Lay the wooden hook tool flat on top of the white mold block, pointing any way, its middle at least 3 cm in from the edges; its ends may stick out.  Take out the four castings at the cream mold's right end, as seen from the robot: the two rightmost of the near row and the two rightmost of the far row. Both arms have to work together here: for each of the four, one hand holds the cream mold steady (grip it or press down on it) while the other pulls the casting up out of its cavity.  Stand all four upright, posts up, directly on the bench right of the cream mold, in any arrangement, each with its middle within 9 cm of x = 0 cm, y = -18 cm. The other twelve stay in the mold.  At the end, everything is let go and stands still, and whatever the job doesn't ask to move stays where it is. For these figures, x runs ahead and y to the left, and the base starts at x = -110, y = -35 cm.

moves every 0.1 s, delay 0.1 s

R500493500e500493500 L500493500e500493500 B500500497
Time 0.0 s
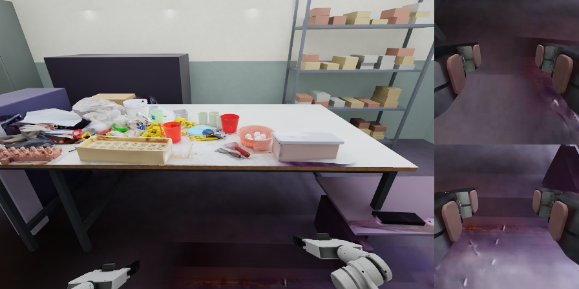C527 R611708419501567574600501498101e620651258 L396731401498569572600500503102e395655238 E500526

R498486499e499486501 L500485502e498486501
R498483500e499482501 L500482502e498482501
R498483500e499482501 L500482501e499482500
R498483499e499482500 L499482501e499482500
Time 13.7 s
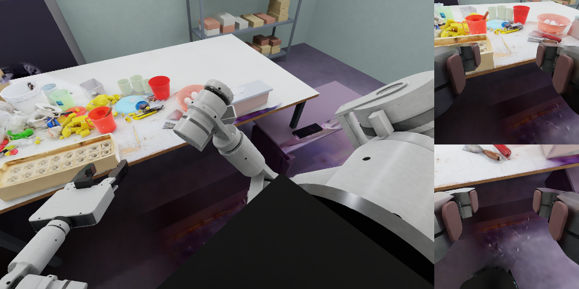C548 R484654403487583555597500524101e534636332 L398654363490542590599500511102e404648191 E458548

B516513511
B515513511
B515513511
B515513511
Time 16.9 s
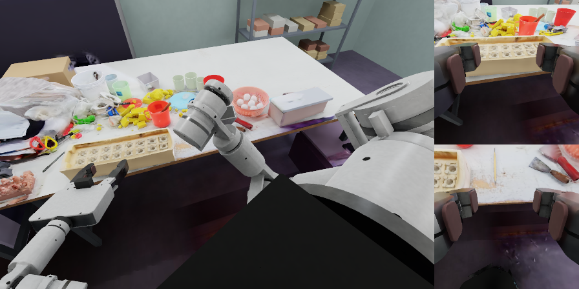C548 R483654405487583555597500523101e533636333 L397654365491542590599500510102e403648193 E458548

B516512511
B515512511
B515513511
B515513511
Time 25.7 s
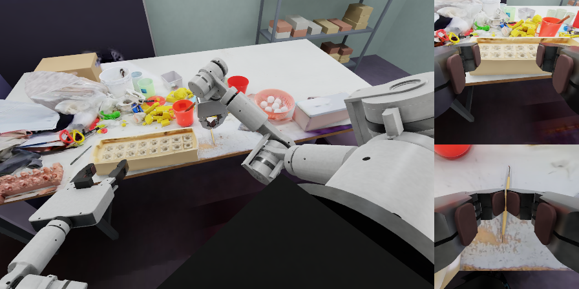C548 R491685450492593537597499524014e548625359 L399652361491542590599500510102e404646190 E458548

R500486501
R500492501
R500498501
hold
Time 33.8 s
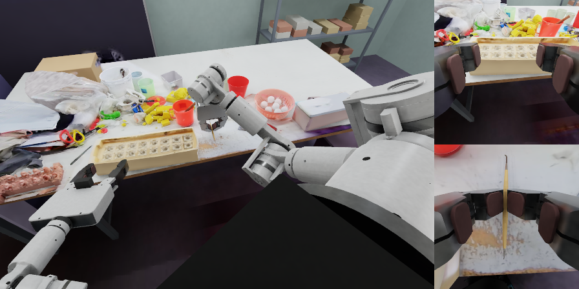C548 R491689449493593537598500519010e549627357 L399652361491542590599500510102e404646190 E458548

R500486501
R500492500
R500497500
hold
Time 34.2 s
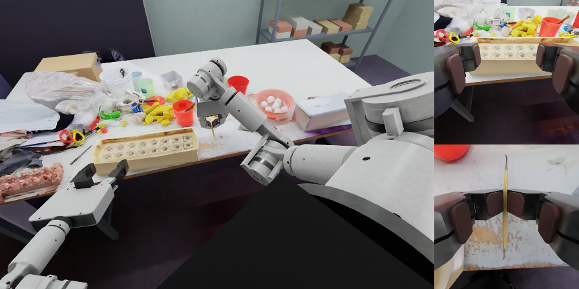C548 R491685450493593537598500519010e548625358 L399652361491542590599500510102e404646190 E458548

hold
R507484502
R516468503
R518461505
R517461505
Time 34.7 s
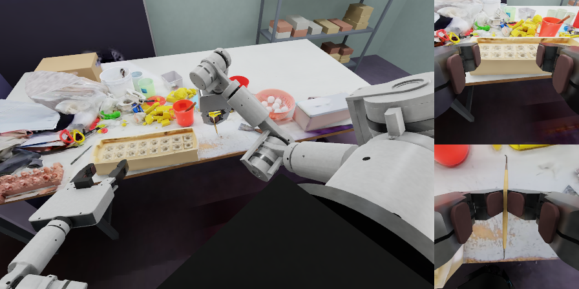C548 R497674450493593537598499519010e548622362 L399652361491542590599500510102e404646190 E458548

R518461505
R519463505
R523466506
R527468506
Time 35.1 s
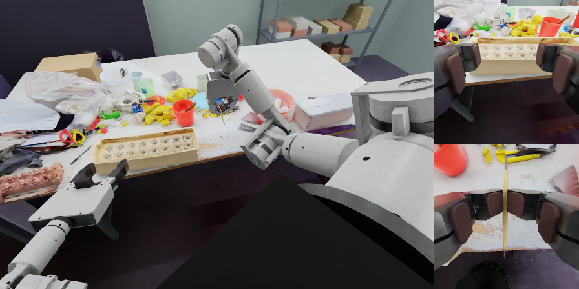C548 R504661451493593537598500519010e549617367 L399652361491542590599500511102e404646190 E458548

R536473508501503500500
R544478509501505500500
R550488509500505500500e534495513
R552495510500505500500e541498511
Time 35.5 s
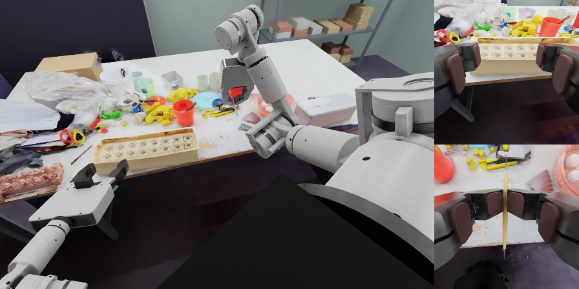C548 R520650454495592538599500515010e555613372 L399652361491542590599500511102e404646190 E458548

R557498512500505500500
R554500510500505500500
R554499510500505500500
R554500509500505500500e541498502
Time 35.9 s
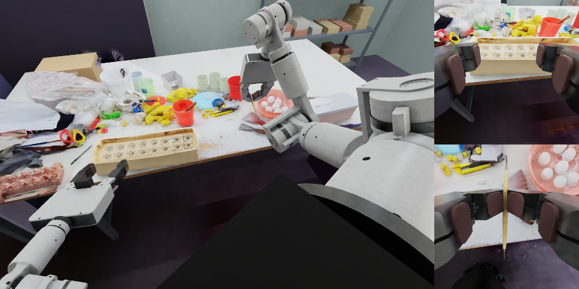C548 R543649459497592538600500508010e571613375 L399652361491542590599500510102e404646190 E458548

R555500509500505500500e544497501
R557499510500505499500
R555499510500506500500
R554500509500505500500
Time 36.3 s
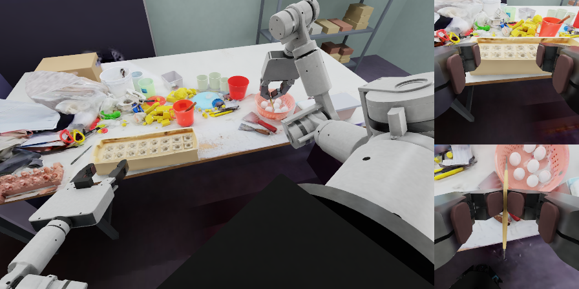C548 R566649463500592538600500501010e587612375 L399652361491542590599500510102e404646190 E458548

R554500509500505500500e544491495
R554500508500505500500e547489494
R559499508500505499500
R556499509500505499500
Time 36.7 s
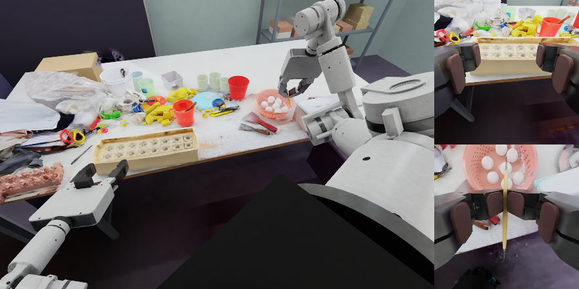C548 R589649466502592538600500494010e604609373 L399652361491542590599500510102e404646190 E458548

R554500509500506500500
R554500508500506500500e540483490
R552502508500505500500e543481487
R555504507500504499500
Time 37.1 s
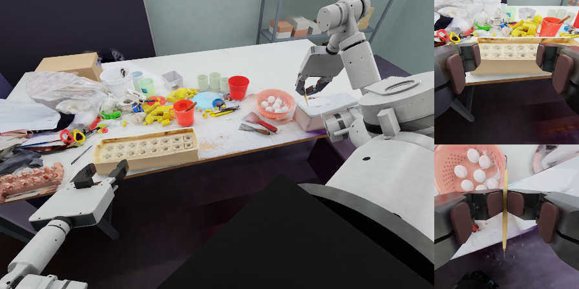C548 R611649471505592538599501486010e617604370 L399652362491542590599500510102e404646190 E458548

R544506505
R535507504
R532508505e528483487
R532509505e531480486
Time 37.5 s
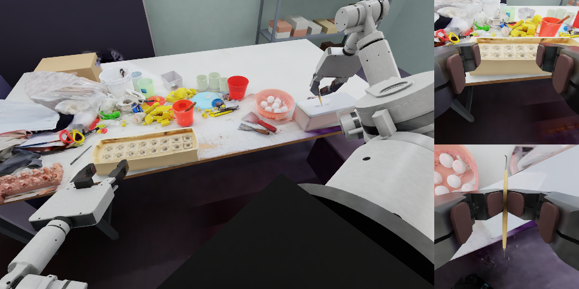C548 R628652474505592538599501485010e626600366 L399652361490542590599500511102e404646190 E458548

R524505500
R507501498
hold
hold
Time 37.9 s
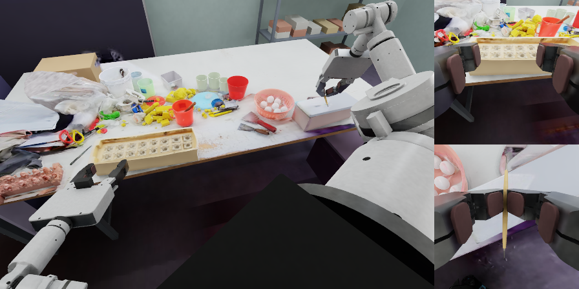C548 R636654474506592538599500484010e633595363 L399652361491542590599500510102e404646190 E458548

hold
R500506502
R500511505
R500513504e508493496
R501509503e513488494
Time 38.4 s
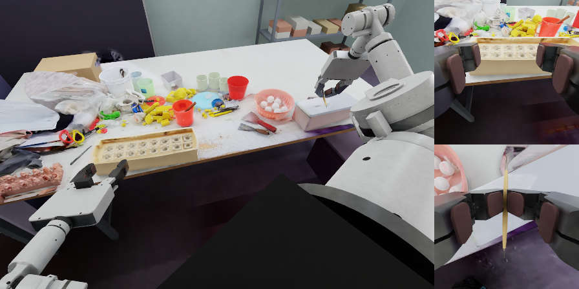C548 R635657476506592538599501484010e633596363 L399652361491542590599500511102e404646190 E458548

R504509501
R502511503
R501513504
R501509503e508490497
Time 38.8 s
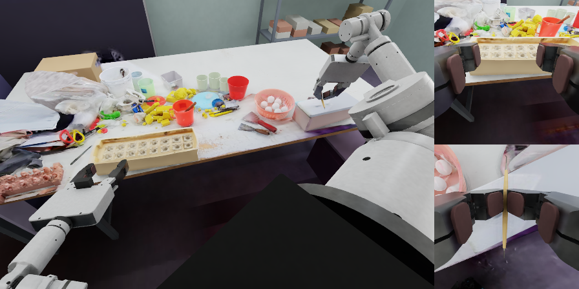C548 R636662477506592538599500484010e636594361 L399652361491542590599500510102e404646190 E458548

R500508502e510487496
R505509501
R502508500
R501506500
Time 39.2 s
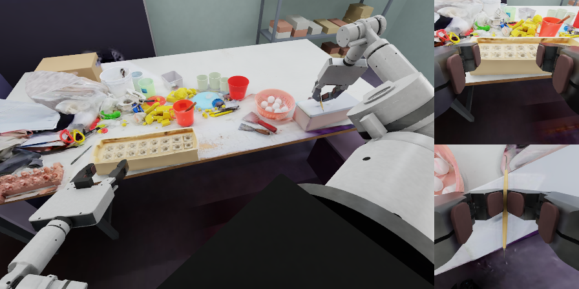C548 R636665478506592538599500484010e638592360 L399652361491542590599500510102e404646190 E458548

R500505500e507490497
R500505499e509488496
R504502499499500499509
R502500500500500499509
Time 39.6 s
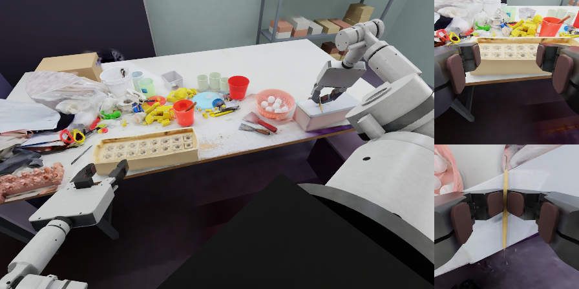C548 R636668478506592538599500484013e640590359 L399652362491542590599500510102e404646190 E458548

R500497500500500500512
R500498499500500500511e506489499
R500497501500500500505e507488498
R503497499
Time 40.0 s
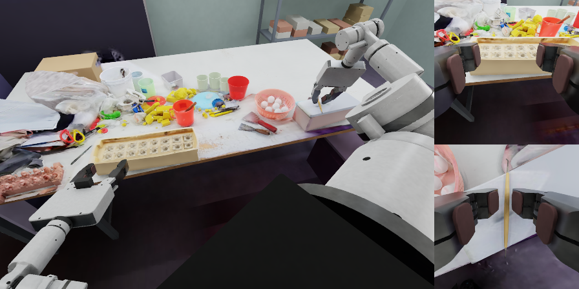C548 R636667478506592538599500484030e641588359 L399652362491542590599500510102e404646190 E458548

R501492500
R501487500
R501488500e504489500
R500488501e505488499
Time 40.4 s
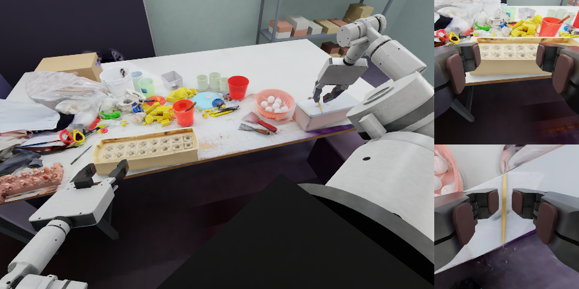C548 R636664478506593537599500484030e642585359 L399652361491542590599500510102e404646190 E458548

R502486500
R501485500
R500485501
R500485501
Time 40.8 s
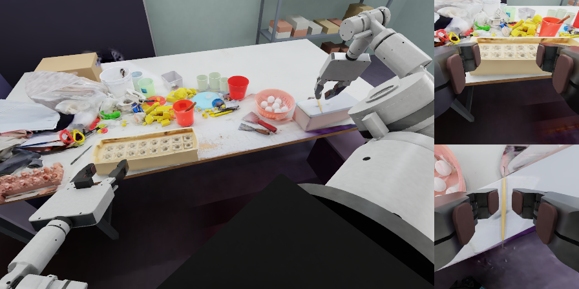C548 R637659478507593537599499484030e642581360 L399652361491542590599500510102e404646190 E458548

R500485501e502490501
R500487501e503490500
R502492501
R500498500
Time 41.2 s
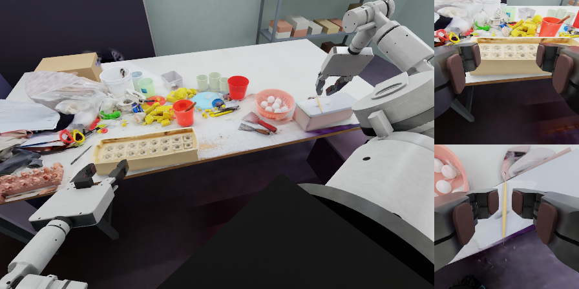C548 R636653478506593537599499484030e642578360 L399652361491542590599500510102e404646190 E458548

hold
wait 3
R477500493502501500500
R455500486504501499500
R451502481503499498500
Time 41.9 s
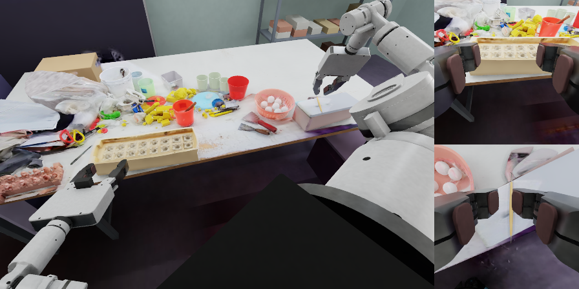C548 R629652476507592540598500482030e644578359 L399652362491542590599500510102e404646190 E458548

R450502481503500499500
R449502482503500499500
R448502482503499499500
R447500483504500499500
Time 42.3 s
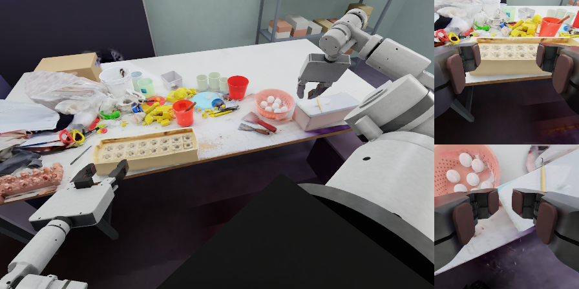C548 R607653469509589544598500482030e644581358 L399652361491542590599500510102e404646190 E458548

R447500483504500499500e477525513
R445500484503499499500e471529516
R443501484503499500500
R444500484504500500500
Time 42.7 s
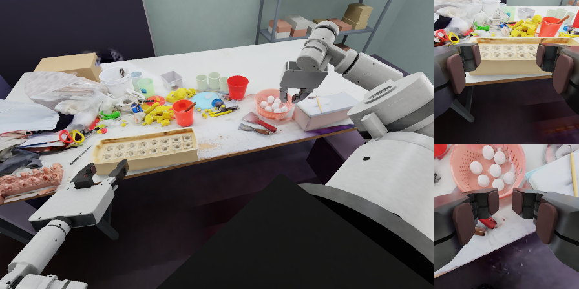C548 R585653461510587549598499481030e634590363 L399652361491542590599500511102e404646190 E458548

R444500483504500500500
R444500483504499500500
R445500483503499499500e448528515
R444500483503500499500e441529513
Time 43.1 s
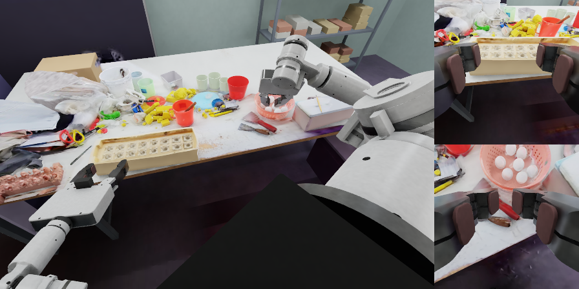C548 R563653454512583554598499479030e618599370 L399652362491542590599500510102e404646190 E458548

R441501482503500501500
R444501482503500500500
R445500483504500499500
R444501483504499499500e439519497
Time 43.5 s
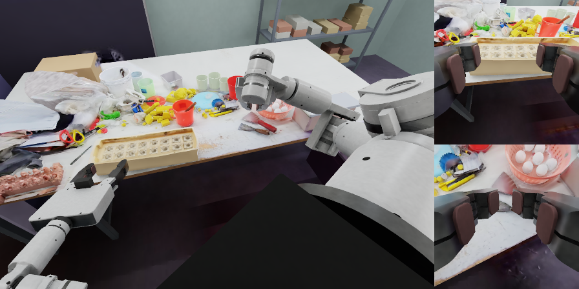C548 R540654447513581558598500478030e594608375 L399652361491542590599500510102e404646190 E458548

R444502482503499500500e439519492
R443505479503500500500 L499504513501502500500
R445504481504500499500 L498509526502504500500
R445505481503499499500 L495512528502504500500
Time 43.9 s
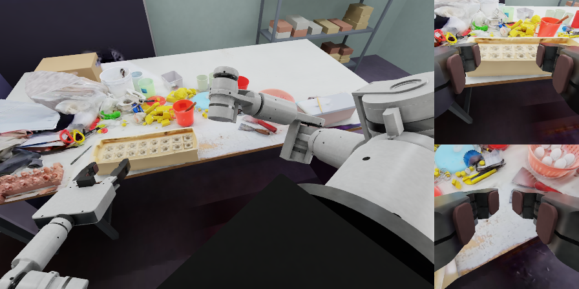C548 R517655440514577562597500477030e570614372 L399654365493541591600499508102e403646191 E458548

R446506480503499500500e450507483 L495512528502504500500
R447508481503500500500e452508479 L495512529502504501500
R447511479503500500500 L495511529502503501500
R448511479503499499500 L496512529501503500500
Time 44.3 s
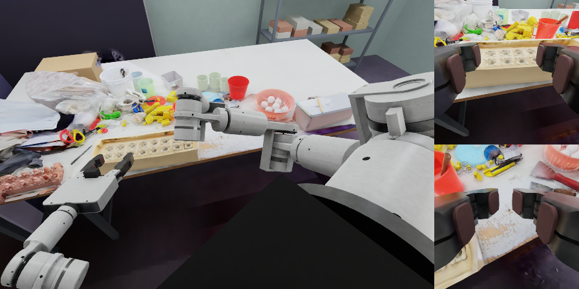C548 R495658432515574566597501477030e549616366 L398660378498538593600499502102e397642197 E458548

R448510480503499499500 L496510529502504500500
R449510481503500499500 L495512527502504500500
R449510480503500500500 L495516524502503500500
R449510480503499500500e459495468 L497516516
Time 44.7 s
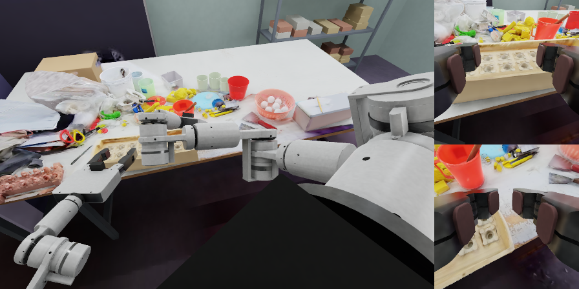C548 R473663425516570570597501477030e531615357 L397665390504535594600499496102e393638204 E458548

R449511480503499499500e459492465 L498518508
R449512479503500499500 L499516504e501498504
R449510481503500499500 L499515502e500498503
R466517489 L500510501
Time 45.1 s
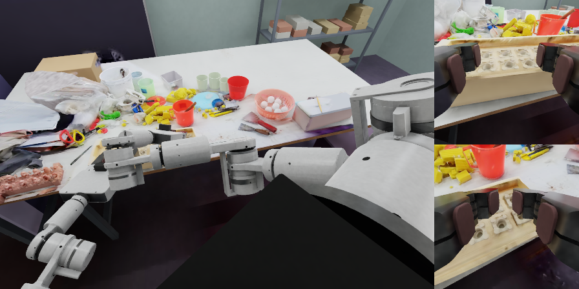C548 R451668417516567573597501477030e515611344 L396672394504534594600499496102e394636207 E458548

R483523497502500500500 L500506500
R494519502 L500505500
R500512502 L500505500
R501509502 L500504500
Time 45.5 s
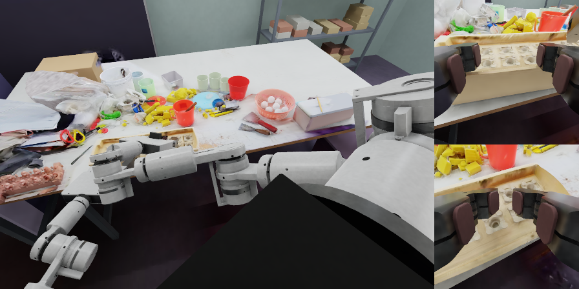C548 R443675416516565574597502477030e508608336 L396674394505534594600499496102e394636208 E458548

R501509502e502499505 L500504500
R501505501e502498506 L500503500
R501499503
hold
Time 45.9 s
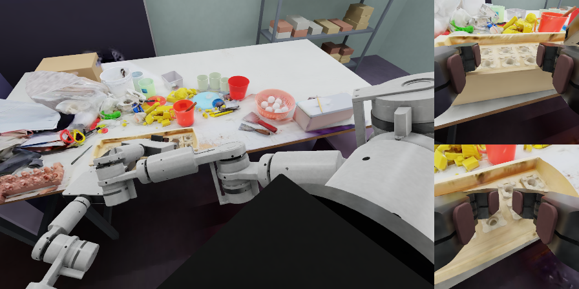C548 R444679416516565574597502477030e508608336 L396675395505533594600498496102e395636208 E458548

hold
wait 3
L500502500
L500503499
hold
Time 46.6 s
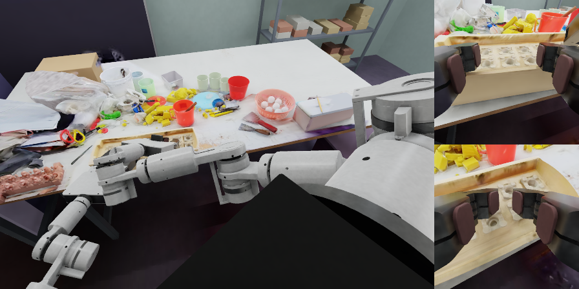C548 R444679417516565574597502477030e508608337 L396675395505533594600498496102e395636208 E458548

Le495498500
Le495498501
hold
hold
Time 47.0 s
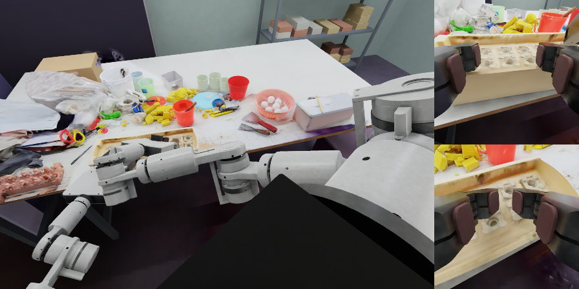C548 R443679417516565574597502477030e508608337 L396675395505533594600498496102e394636208 E458548

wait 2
L500503500
L500503500
L500503500
L500503499
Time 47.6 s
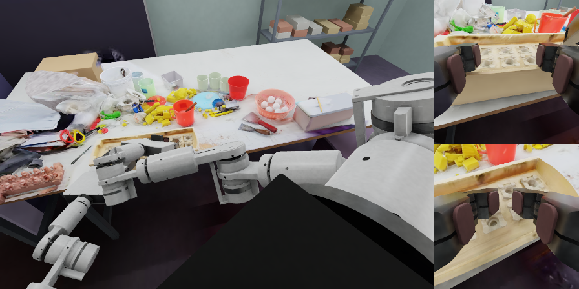C548 R443679417516565574597502477030e508608337 L396675395505533594600498496102e394636208 E458548

L500503499
L500504499
L500504499e496498500
L500504499e495498500
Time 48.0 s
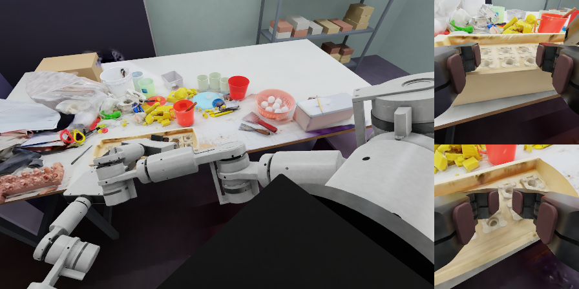C548 R443679417516565574597502477030e508608337 L396675395505532594600497496102e395636208 E458548

L499503499
L499503499
L500502499
L500502499
L500503499
L500503499
L499503499
L500503499
L500502499
L499502499
L500503499
L500503499
L499503499
R502499500 L500503499
R503499501 L500502499
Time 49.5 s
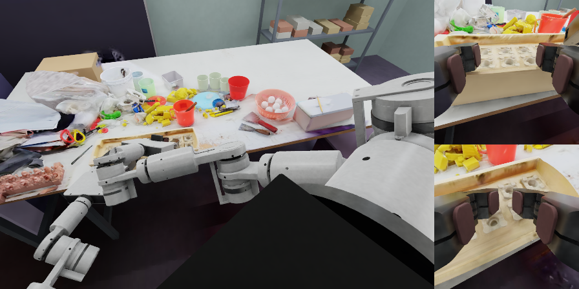C548 R443679417516565574597502477030e508608337 L396675395505532595600497496102e393636208 E458548

R504499502 L500502499
R504499501 L500503499
R503499501 L499503499
R503500501e503498508 L500502499
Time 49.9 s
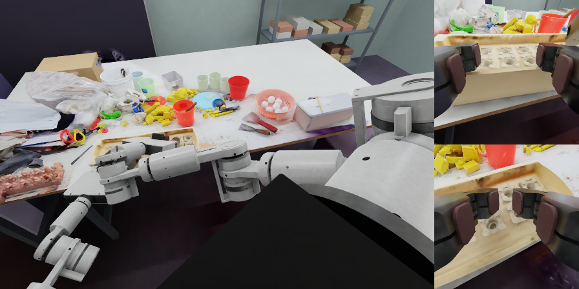C548 R445677418516565575597502477030e510608339 L396675395505532595600497496102e393636208 E458548

R502501501e502497507 L500502499
R500500503 L499503499
R500501502 L500503499
L500502499
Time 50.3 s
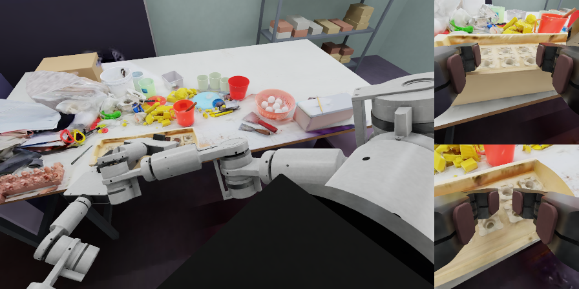C548 R445679418516565574597502478030e510608340 L396675395505532594600497496102e393636208 E458548

R500501501 L500503499
R500502501 L500503499
R501502501 L500502499
R500502501 L500502499
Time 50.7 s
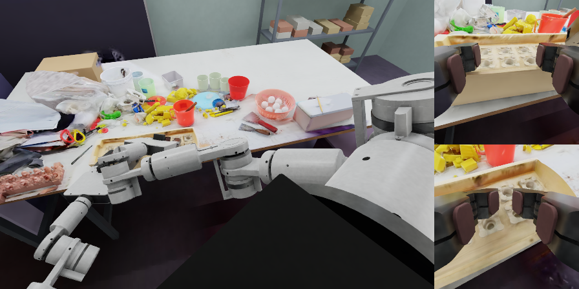C548 R445679418516565574597502478030e510608340 L396675395505532594600497496102e393636208 E458548

R500502501 L499503499
R501501501 L499503499
R500502500e501498505 L500503498
R500502500 L500502498
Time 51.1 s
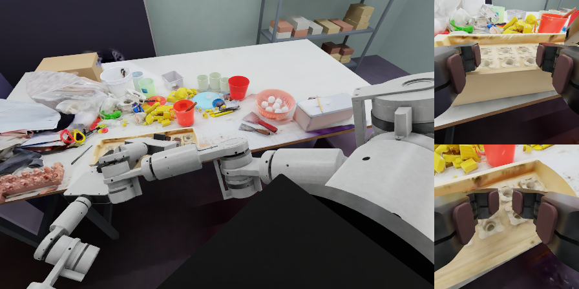C548 R446681418516565574597502477030e510608340 L396675395505532595600497496102e393636208 E458548

R500501501 L500503499
L500503499
L500502499
L500503499
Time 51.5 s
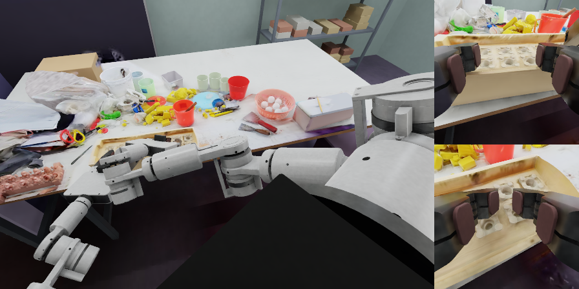C548 R446681419516565574597502477030e510608341 L396675395505532594600497496102e393636208 E458548

L500503499
L500502499
L499503499
L499503499
L500502499
L500503499
L500503499
L500502499
L500503499
L500503499
R501499501 L500502499
R501499502 L499503498
R501500501 L499503498
R501500501 L500503499
L500503499
L500502499
